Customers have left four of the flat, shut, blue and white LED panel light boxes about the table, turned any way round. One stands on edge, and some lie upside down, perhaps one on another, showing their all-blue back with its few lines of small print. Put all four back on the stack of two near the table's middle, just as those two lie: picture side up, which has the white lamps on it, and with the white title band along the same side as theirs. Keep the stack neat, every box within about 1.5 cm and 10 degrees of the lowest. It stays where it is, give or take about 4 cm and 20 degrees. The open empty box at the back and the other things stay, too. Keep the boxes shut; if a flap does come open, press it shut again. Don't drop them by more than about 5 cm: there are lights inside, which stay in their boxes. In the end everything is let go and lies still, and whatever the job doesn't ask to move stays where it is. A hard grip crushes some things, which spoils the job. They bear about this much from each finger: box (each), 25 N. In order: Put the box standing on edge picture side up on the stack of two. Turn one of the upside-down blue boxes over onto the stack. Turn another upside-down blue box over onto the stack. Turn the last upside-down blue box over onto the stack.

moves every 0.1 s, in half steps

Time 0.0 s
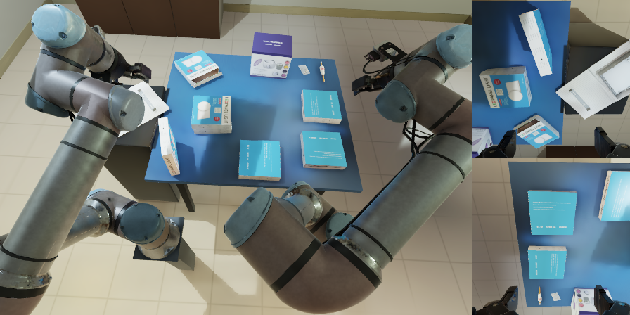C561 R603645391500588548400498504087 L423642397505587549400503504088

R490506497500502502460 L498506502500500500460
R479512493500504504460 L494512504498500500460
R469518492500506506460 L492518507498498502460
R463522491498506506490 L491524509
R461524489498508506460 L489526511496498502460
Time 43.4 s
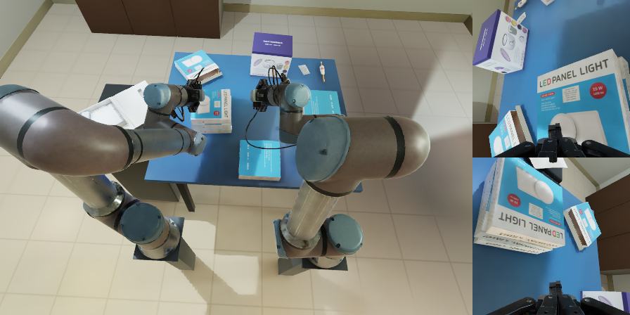C561 R522702440463569563500433574000 L465702438532569564503567426000

R541480481480498507500 L543482487480504495500
R543484481480496507500 L545486485478504496500
R543488481478496508500 L547488485478504496500
R545488481478496506500 L547490485478502496500
R539490483480498505500 L541490487480502495500
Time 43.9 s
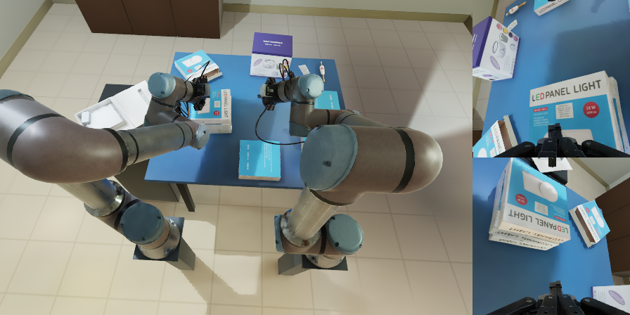C561 R528700437460574554500441581000 L472700436535575555503558419000

R539494483480498505500 L541496487480502495500
R539500483480498505500 L541500487480502497500
R541504481478498506500 L543504485478502498500
R543506481478498506500 L545508485478502498500
R543508481476498506500 L545510485478502498500
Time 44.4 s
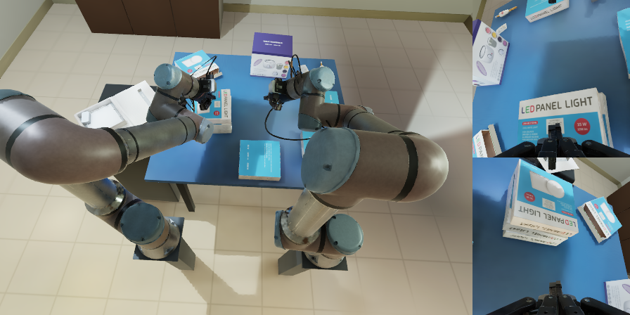C561 R534700435457578545501450587000 L478701434537581546503549413000

R539506483480498503500 L541510487480502497500
R539508483478498504500 L541512487478502498500
R539510483478498504500 L541514487478502498500
R541512481478498504500 L543514487478502498500
R541514481478498504500 L543516487478502498500
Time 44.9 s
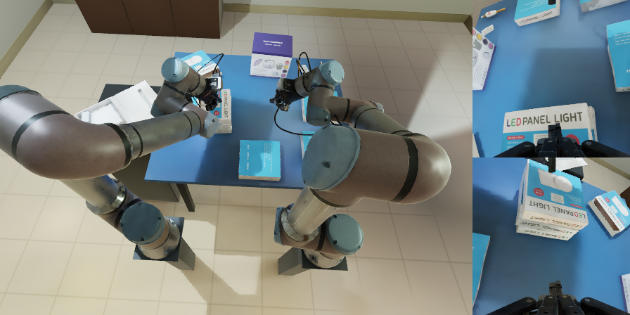C561 R541702432455582535501461592000 L485703431539585536502539408000

R541514481478498504500 L543516487478502498500
R539514483478500504500 L541516487478502498500
R539514483478500504500 L541516487478502498500
R539516483478500504500 L541516487478502498500
R541516483478500504500 L541516485478502498500
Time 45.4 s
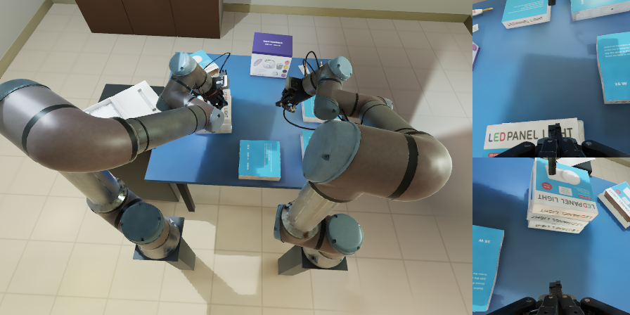C561 R547704430454585526501472596000 L491705429540588526502528404000

R541516483478498504500 L543516485478502498500
R543516481476498502500 L543516485478502498500
R541516483478498502500 L541516487478502500500
R541516483478498502500 L541516487478502500500
R541516483478500502500 L541516487478502500500
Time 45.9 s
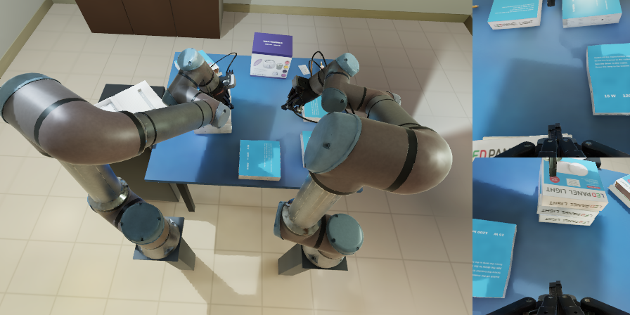C561 R553707427452587515501483599000 L497707427541590515501516401000

R541516483478500502500 L543516487478502500500
R543516481476500502500 L543516487478502500500
R543516481476498500500 L543516487476502500500
R539516483478498500500 L539514487478502500500
R539516483478498500500 L541514487478502500500
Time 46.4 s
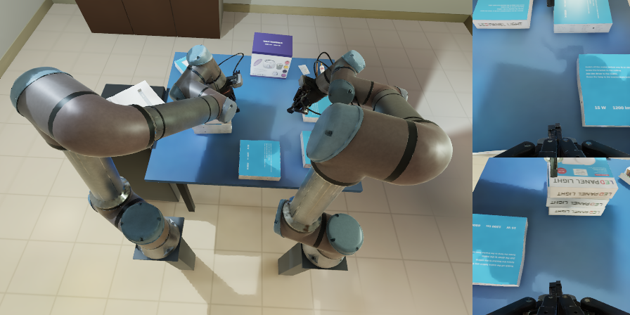C561 R559709425452587505501495600000 L504710424542591504500505400000

R541516483478498500500 L541516487478502500500
R543516483478500500500 L543516485478502500500
R543516481476500500500 L543516485478502502500
R543516481476500500500 L543516485476502502500
R539516483478500500500 L539516487478502502500
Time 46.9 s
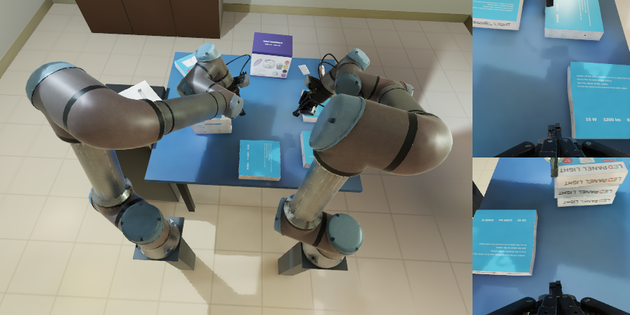C561 R566711422452587494500507600000 L510712422542591493499493400000

R541516483478498500500 L541516487478502502500
R541516483478498500500 L541516487478502502500
R543516483478498500500 L543516487478502502500
R543516481476498498500 L543516487478502502500
R543516481476498498500 L543516487476502502500
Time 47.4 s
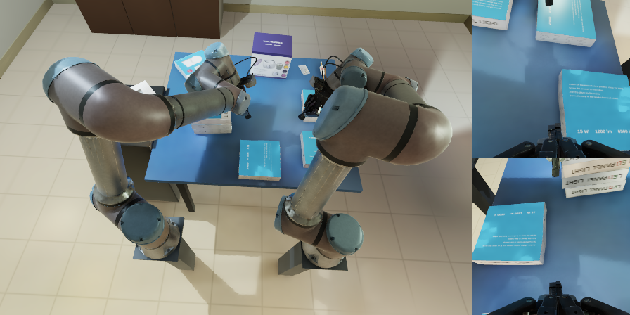C561 R572714420452586484500518598000 L516714420541590482498481402000

R539514483478498498500 L539516487478502502500
R539514483478500498500 L539516487478502502500
R541516483478500498500 L541516487478502502500
R543516483478500498500 L541516485478502502500
R543516483478500498500 L543516485478502502500
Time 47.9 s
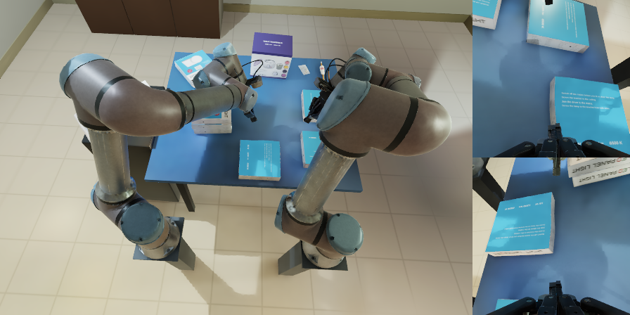C561 R578716417453584474500530595000 L522717418540587471497470405000

R545516481476498496500 L543516485476502504500
R541514483478498496500 L541514487478502504500
R541514483478498496500 L541516487478502504500
R541516483478498496500 L541516487478502504500
R541516483478498496500 L541516487478502504500
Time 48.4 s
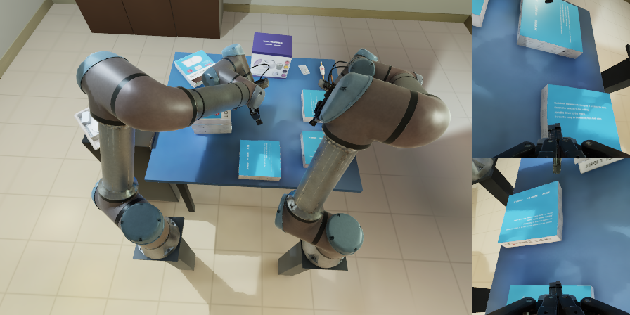C561 R584718415455581463500541591000 L528719415538584461496459409000

R543516483478498496500 L543516487478502504500
R543516483478498496500 L543516487478502504500
R541514483480498495500 L541516487478502504500
R541514483478498496500 L541516487478502504500
R541516483478498496500 L541516487478502504500
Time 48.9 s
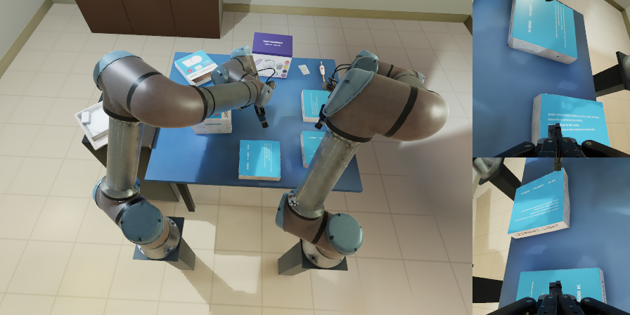C561 R591721413457578454500551586000 L534721413536579451496449414000

R543516483478498496500 L541516487478504504500
R543516483477498494500 L543516485478504504500
R543516483477498494500 L543516485478504504500
R541514483479498493500 L539514487478504504500
R541514483480498495500 L539516487480502505500
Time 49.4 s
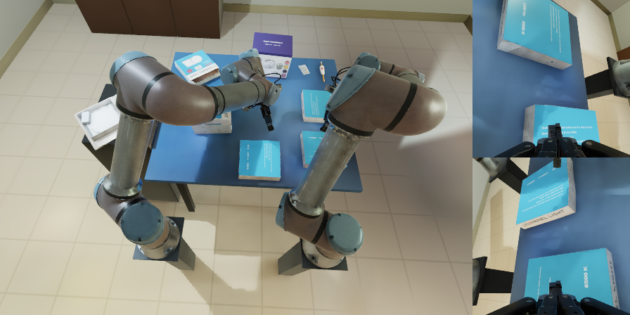C561 R597723410460573445500560580000 L541723411534574442496439421000

R541514483480498495500 L539516487480502505500
R543516483480498495500 L541516487480502505500
R543516483479498493500 L543516487480504505500
R543516483479498493500 L543516487480504505500
R545516483479498493500 L545518487480504503500
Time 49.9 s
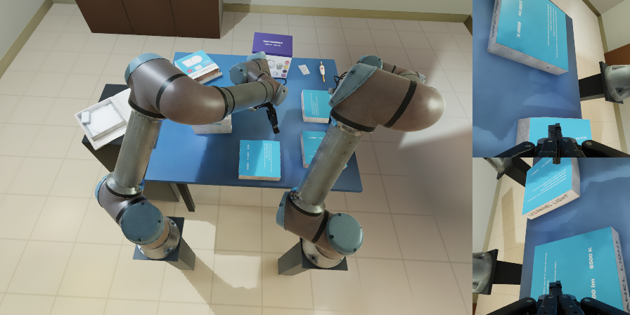C561 R603725408462568437501568573000 L547725409531568434497431427000

R539514485484498495500 L539516487482504503500
R539516485486498495500 L539516487486502503500
R541516485490498497500 L539516487488502503500
R541516483492498497500 L541516487492502503500
R543516483492498497500 L543518487492500503500
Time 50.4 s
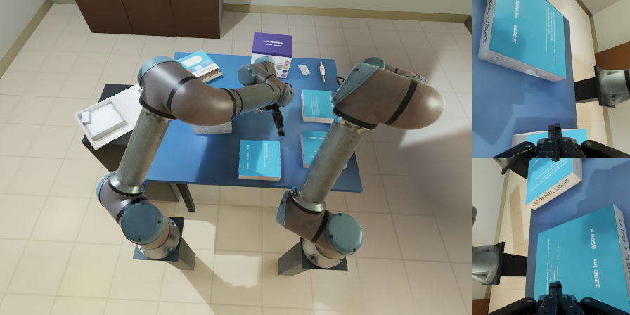C561 R609727405464564432502573568000 L553728406529564429497426432000

R543516483492498499500 L543518487494500502500
R545516483492498499500 L545518487494500502500
R545516483494498498500 L545518487494502502500
R543516483494498498500 L543518487494502502500
R533514488 L533514490
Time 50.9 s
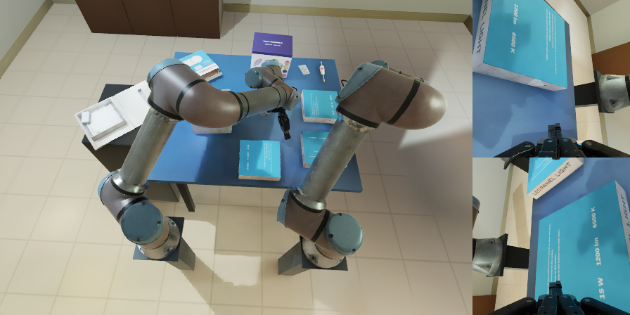C561 R616730403465562430502576565000 L559730404528562427497424435000

R531512488 L531514490
R529512490 L530512492
R529512490 L530512492
R527512490 L530512492
R527512490 L528512494
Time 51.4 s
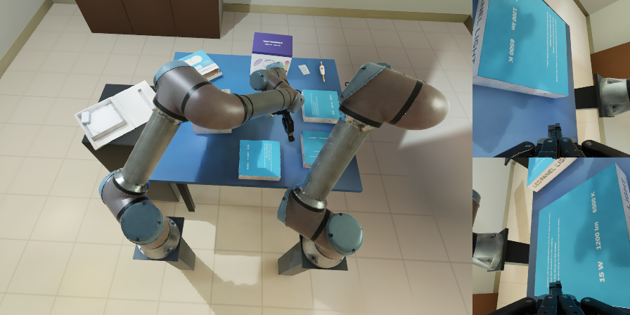C561 R620731401465561429502576564000 L564732403527561426497423436000

R525512490 L526512494
R521510490 L524512494
R519510491 L522510494
R517510491 L520510497
R515508491 L518508497
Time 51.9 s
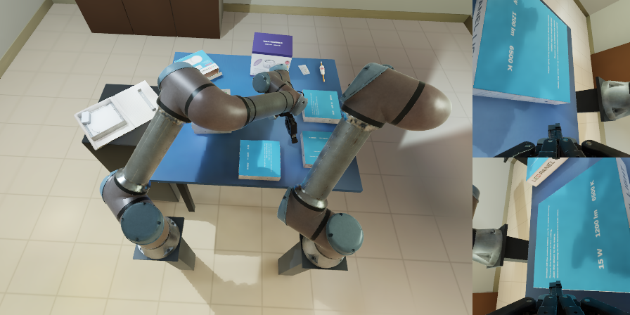C561 R624733400466561429503576565000 L567733402527561426497423436000

R514508493 L516508497
R512508493 L514506497
R512506493 L512506497
R510506493 L512506499
R510506493 L510506499
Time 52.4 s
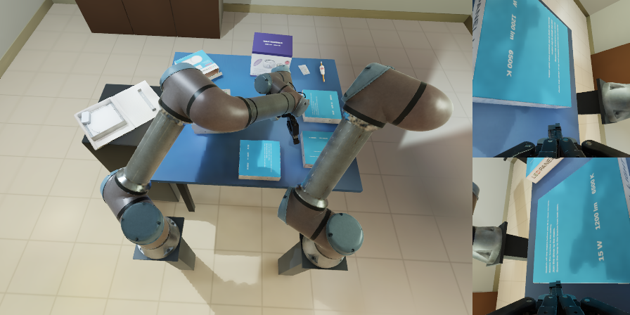C561 R626733399466561429503576565000 L569734401527561426497423436000

R508506495 L510506499
R508506495 L510506499
R506504496 L508504499
R506504496 L508504499
R506504496 L508504499
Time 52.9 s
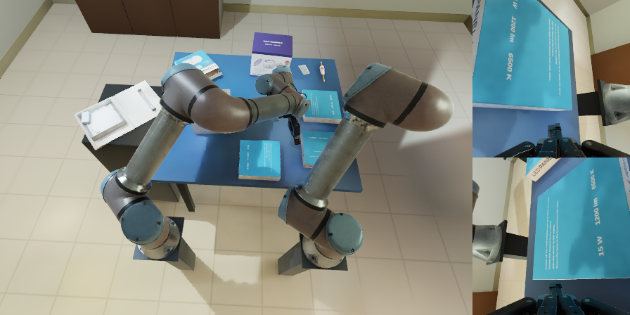C561 R627734399466561429503576565000 L570734401527561426497423436000

R506504496 L508504499
R506506496 L508506499
R506506496 L508506499
R506506496 L508506499
R506504496 L508504499
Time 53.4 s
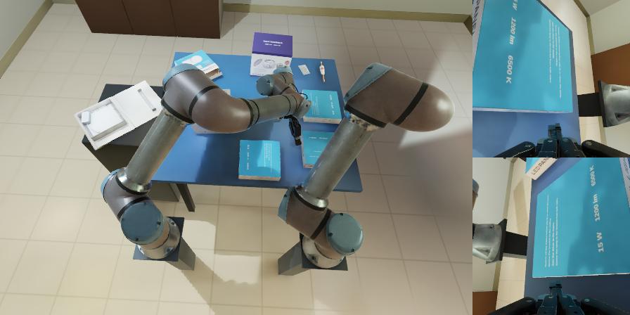C561 R628734399466561429503576565000 L571735400527561426497423436000

R506504496 L506504500
R504502496 L506502500
R502502496 L504502502
hold
hold
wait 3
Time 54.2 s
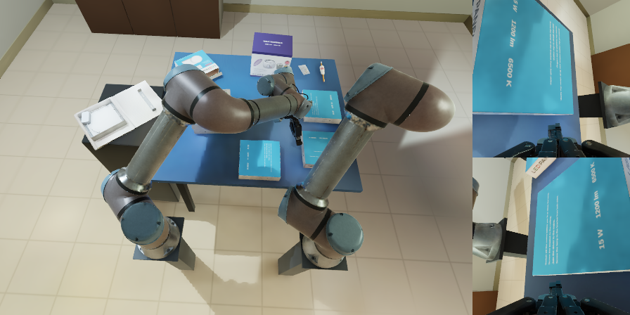C561 R629735398466561429502576564000 L572735400527561426497423436000

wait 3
R500506502 L500508500
R502514502 L500514502
R502520502 L500522502
R502528500 L500526502
R500530500 L500528502
R500530500 L500530500
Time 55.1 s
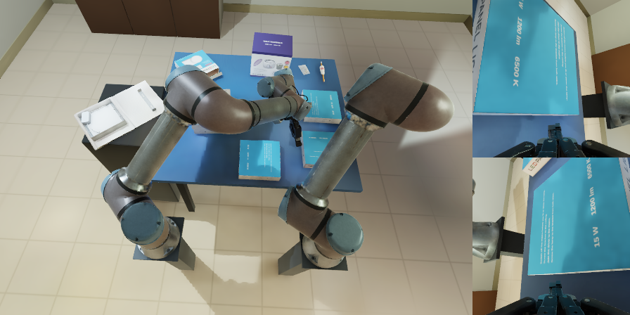C561 R629738398466561429503576565000 L572738400527561426497423436000

R500524500 L500524500
R500524500 L498524500
R500522500 L498522500
R500520500 L498520500
R498520500 L500518500
